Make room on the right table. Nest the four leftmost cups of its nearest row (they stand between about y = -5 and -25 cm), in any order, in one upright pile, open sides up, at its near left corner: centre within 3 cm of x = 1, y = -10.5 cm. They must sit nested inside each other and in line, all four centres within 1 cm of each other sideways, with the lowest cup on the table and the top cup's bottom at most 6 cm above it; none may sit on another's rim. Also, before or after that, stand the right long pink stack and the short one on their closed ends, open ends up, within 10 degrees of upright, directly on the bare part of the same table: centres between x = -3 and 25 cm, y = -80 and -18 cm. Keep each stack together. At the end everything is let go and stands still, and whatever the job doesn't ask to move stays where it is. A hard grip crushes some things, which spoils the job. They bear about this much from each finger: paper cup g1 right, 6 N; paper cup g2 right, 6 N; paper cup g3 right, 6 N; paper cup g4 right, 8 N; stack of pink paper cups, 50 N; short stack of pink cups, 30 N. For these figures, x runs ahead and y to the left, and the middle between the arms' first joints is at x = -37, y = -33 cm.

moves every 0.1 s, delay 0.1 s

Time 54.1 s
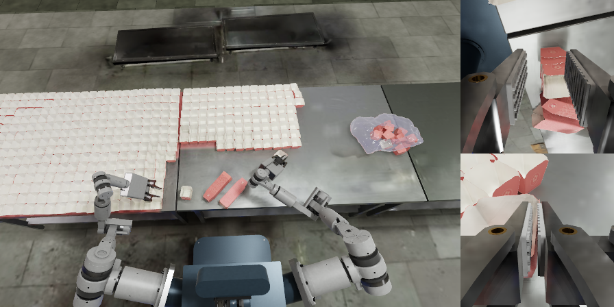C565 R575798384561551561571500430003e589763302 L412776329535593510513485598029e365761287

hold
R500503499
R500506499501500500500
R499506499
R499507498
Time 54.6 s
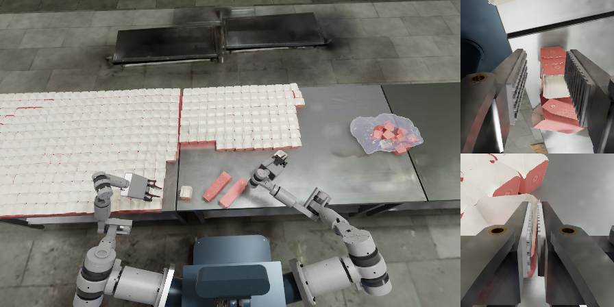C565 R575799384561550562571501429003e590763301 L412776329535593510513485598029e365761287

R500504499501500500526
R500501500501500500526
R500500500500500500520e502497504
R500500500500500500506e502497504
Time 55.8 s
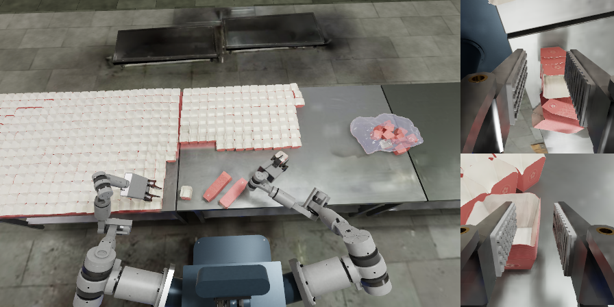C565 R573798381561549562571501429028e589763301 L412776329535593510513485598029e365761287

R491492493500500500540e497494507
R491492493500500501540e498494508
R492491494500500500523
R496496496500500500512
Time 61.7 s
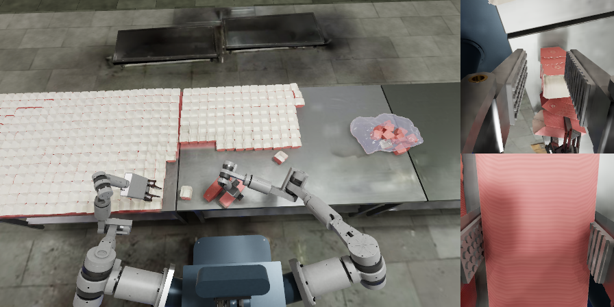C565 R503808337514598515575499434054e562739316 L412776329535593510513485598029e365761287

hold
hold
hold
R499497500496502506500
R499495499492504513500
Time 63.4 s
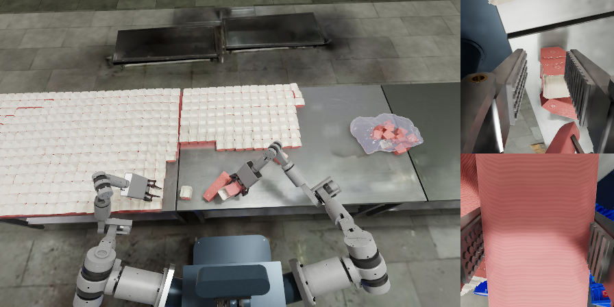C565 R500794336449583477554510416054e595754313 L412776329535593510513485598029e365761287

R500495499491505514500
R501495499491505514500
R500496500491505514500
R500497500491505514500
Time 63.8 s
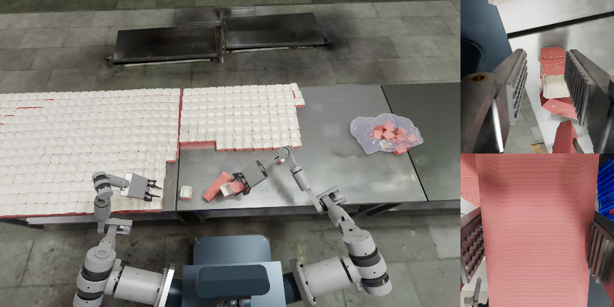C565 R500791336431566472545509411054e600760306 L412776329535593510513485598029e365761287

R500498499491505514500
R500498499491505514500
R500499499491505515500
R500500500491505515500
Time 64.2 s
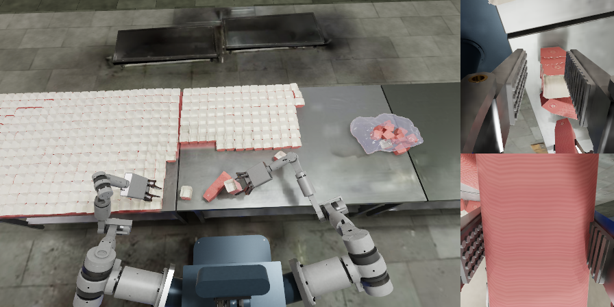C565 R501790336417546470537505407054e602766298 L412776329535593510513485598029e365761287

R499500500490505514500
R499500500490505514500
R500500499495503508500
hold
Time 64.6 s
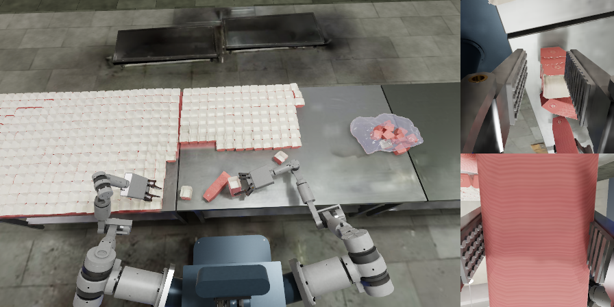C565 R500790336407524471529498404054e600770292 L412776329535593510513485598029e365761287

hold
hold
hold
R500503500
R500506500
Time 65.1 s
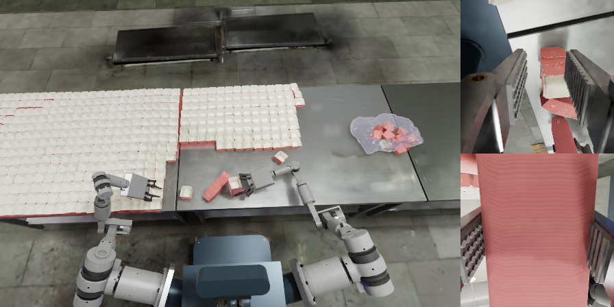C565 R501790336407523471529498404054e600771291 L412776329535593510513485598029e365761287

R500506500
R500506501
R500504500500500500526
R500501500500500500526
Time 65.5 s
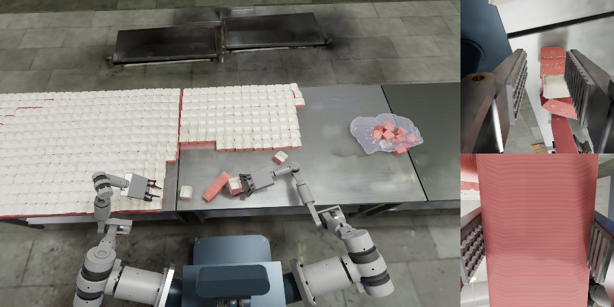C565 R501792336407523471529498404057e599771291 L412776329535593510513485598029e365761287

R500500500500500500521
R500500500500500500507
hold
hold
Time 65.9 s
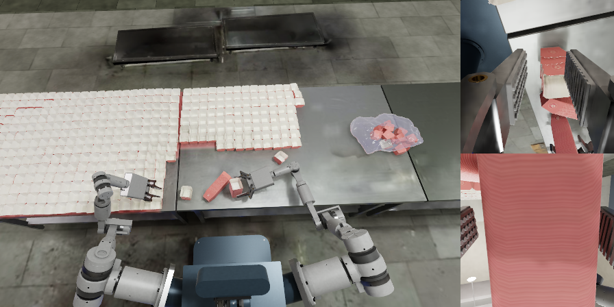C565 R501792336407523472529498404079e600771291 L412776329535593510513485598029e365761287

hold
R505497501
R509494502
R509494503
R509494503
R510493503
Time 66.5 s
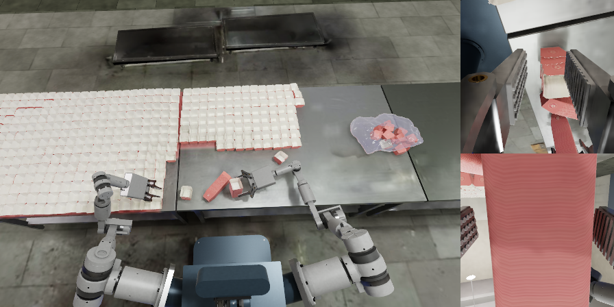C565 R503790337407522471529499404079e601770291 L412776329535593510513485598029e365761287

R510493503
R510493503
R510494503
R509494503
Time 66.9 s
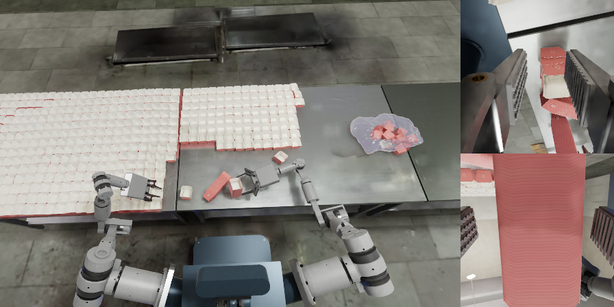C565 R507786338407522471529499404079e603770292 L412776329535593510513485598029e365761287

R509493502
R506496501
hold
hold
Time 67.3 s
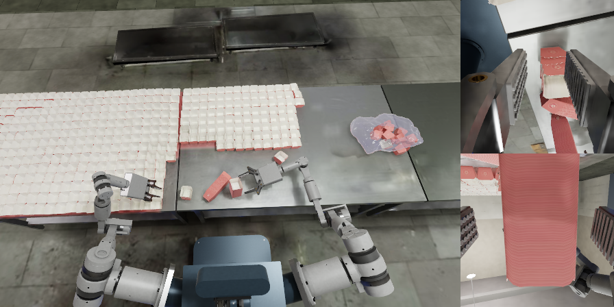C565 R510784339407522471529499404079e606769293 L412776329535593510513485598029e365761287

hold
R520493503e512498501
R563477508499501500500e538492503
R591465507e555486503
R574471502501500499500e546486502
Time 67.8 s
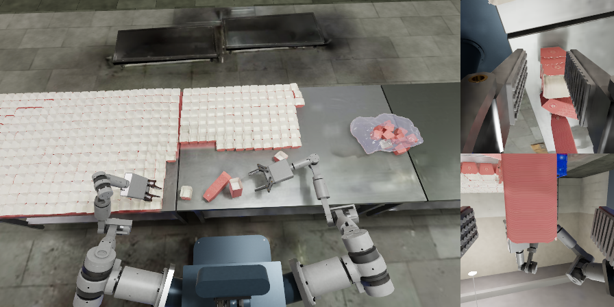C565 R527777341407521471529498404079e614767294 L412776329535593510513485598029e365761287

R532489501e520492502
R505499501
hold
hold
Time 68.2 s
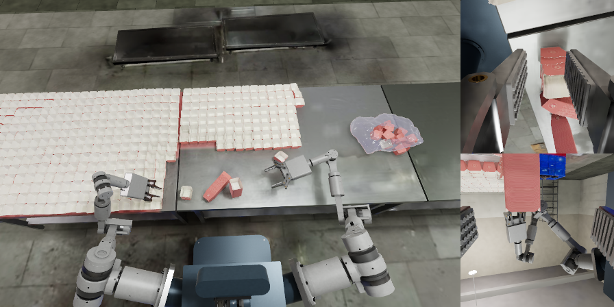C565 R541772342407522471529499404079e624764295 L412776329535593510513485598029e365761287

hold
hold
hold
hold
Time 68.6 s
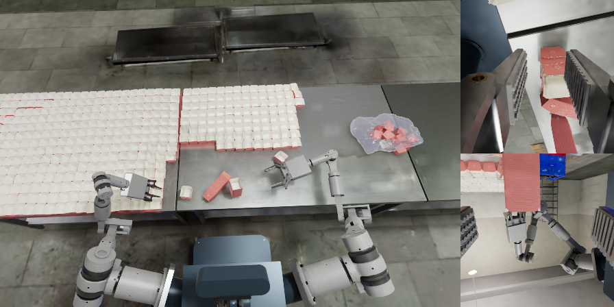C565 R541772342407522471529499404079e624764295 L412776329535593510513485598029e365761287

hold
hold
hold
hold
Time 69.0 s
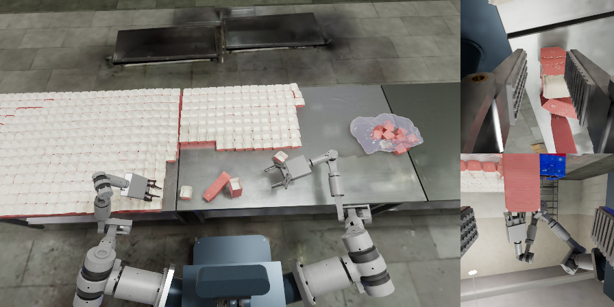C565 R541772342407522471529499404079e624764295 L412776329535593510513485598029e365761287

hold
hold
hold
hold
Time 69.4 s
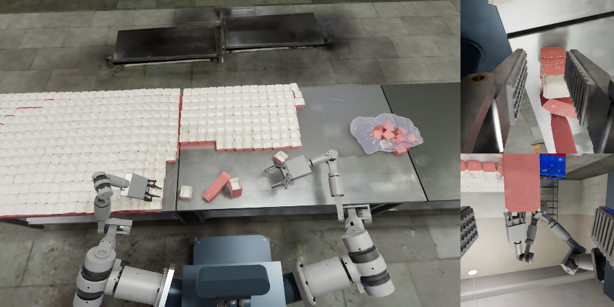C565 R541772342407522471529499404079e624764295 L412776329535593510513485598029e365761287

done
